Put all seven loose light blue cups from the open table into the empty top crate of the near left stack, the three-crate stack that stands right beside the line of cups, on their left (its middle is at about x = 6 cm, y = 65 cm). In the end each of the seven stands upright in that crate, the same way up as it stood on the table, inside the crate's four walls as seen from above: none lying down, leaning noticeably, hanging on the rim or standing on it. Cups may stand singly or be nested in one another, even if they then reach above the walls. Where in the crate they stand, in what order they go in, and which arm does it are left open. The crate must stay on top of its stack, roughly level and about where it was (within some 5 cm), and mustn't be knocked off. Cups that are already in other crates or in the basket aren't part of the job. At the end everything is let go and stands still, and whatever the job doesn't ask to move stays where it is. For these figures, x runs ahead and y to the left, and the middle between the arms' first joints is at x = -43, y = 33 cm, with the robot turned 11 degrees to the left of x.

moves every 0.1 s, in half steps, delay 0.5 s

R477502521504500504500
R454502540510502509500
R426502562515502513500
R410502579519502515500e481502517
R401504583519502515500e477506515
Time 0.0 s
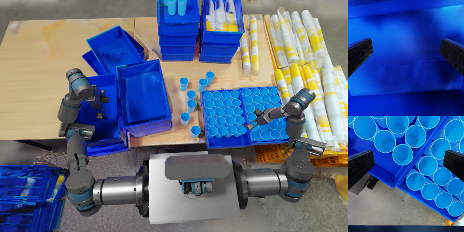C569 R609756339494598519577492563092e651730303 L403738349499600502506503400092e370705311

R401502583519502515500
R399504585519502517500
R399504585519502517500
R399504583519504515495
R399504583519504515495
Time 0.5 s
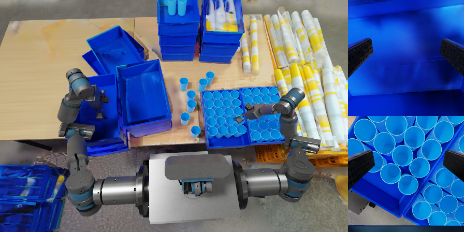C569 R592757354485594531580493560092e647732304 L403738349499600503506503400092e370705311

R399504583519502517494
R399504583521502517500
R399504583521502515500
R397504583519502515500
R399514583517502515500
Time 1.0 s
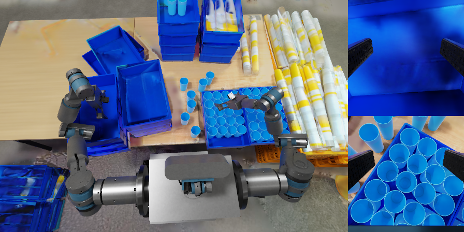C569 R566757377473583549583494556090e636738306 L403738349499600503506503400092e370705311

R403522583517502515500
R411542583513502511500
R419558582510500509500
R432570572508500504500
R444578567
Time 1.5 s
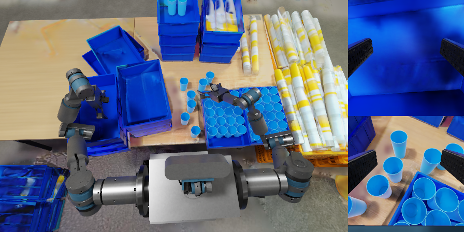C569 R543758398464569563585497552087e625743305 L403738349499600503506503400092e370705311

R461562548
R474542533
R485520515
R492502504
R496496502
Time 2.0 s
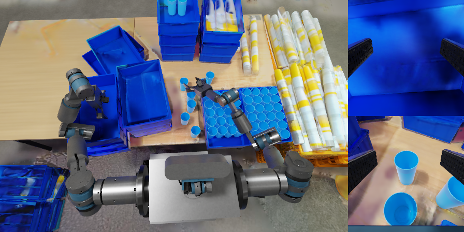C569 R521774421459558571586500550087e611746304 L403738349499600503506503400092e370705311

R496496500
R496496500
hold
hold
hold
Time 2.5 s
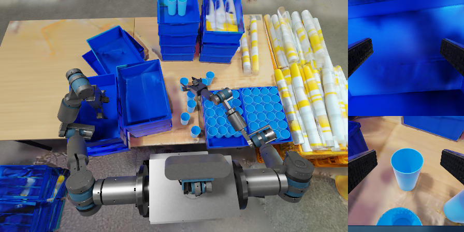C569 R517783427459558571587500550087e606745306 L403738349499600503506503400092e370705311

hold
hold
R491528516
R480558531
R478558529
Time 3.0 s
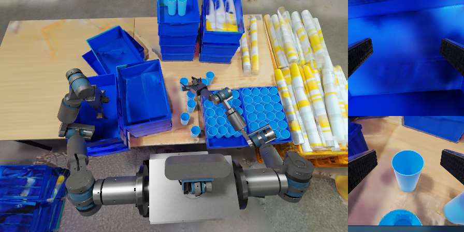C569 R516782427459557571586500550087e605745307 L403738349499600503506503400092e370705311

R483550521
R489528513500500502460
R494514506500500502460
R498502502500500502460
R500500500500500500478
R500478500500500500478
R500454502500500500478
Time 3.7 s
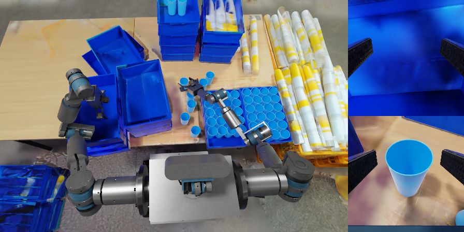C569 R513795433459558571586500550081e600744309 L403738349499600503506503400092e370705311

R502420502
R502394500
R502392502
R502402502
R502446502
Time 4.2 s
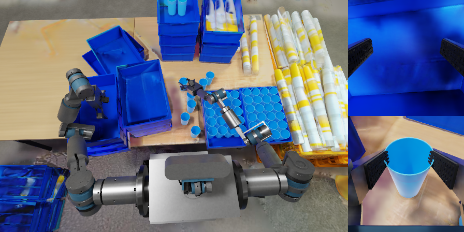C569 R511792433458557570586500551058e599743309 L403738349499600503506503400092e370705311

R500484502
hold
hold
hold
R500472500
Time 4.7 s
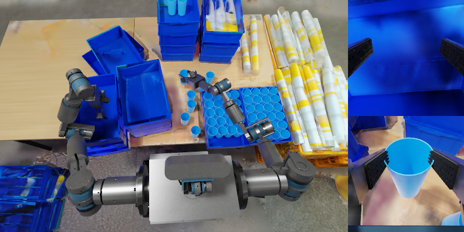C569 R511768434458557571586500551058e601738314 L403738349499600503506503400092e370705311

R498446498
R490414491502496500490
R485390489504492502490
R473380482504486504490e481472523
R465382474504482504490e473472519
R456382466504482506490
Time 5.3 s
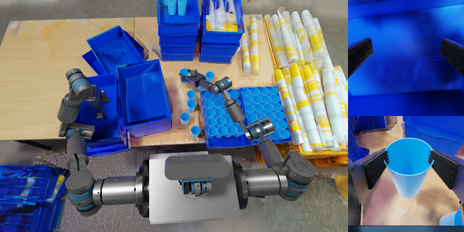C569 R512764433458558570586500551058e600737316 L403738349499600503506503400092e370705311

R454384465506482504490
R446392461506480504490
R438398455506478506490e453470511
R423414446506480506490e438482499
R411432437506482506490
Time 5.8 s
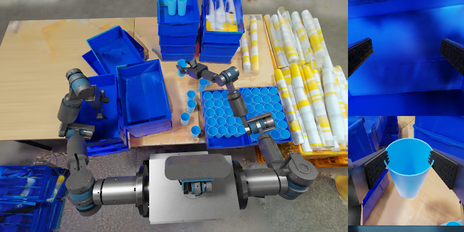C569 R505735429449554567580500560058e597730322 L403738349499600503506503400092e370705311

R404454433506482506490
R398472430504484506490
R394490428504488506490e438512469
R394502426506488506490e438518463
R394508426504488504490
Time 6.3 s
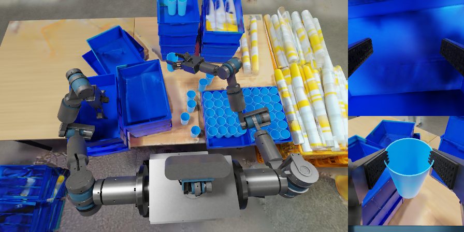C569 R489709417435548559568500573058e587722326 L403738349499600503506503400092e370705311

R398508430504488504490
R417530447500492500490
R436556464496494496490
R461582486495496490490
R478602501491498485490
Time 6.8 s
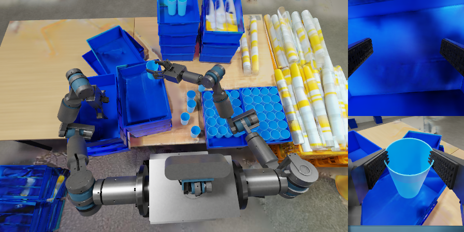C569 R462705398426542552558500582058e574723320 L403738349499600503506503400092e370705311

R486604505489500483490
R486598505491500483490
R490574505495500490490e496494504
R494550504496500494490e500496506
R498530502
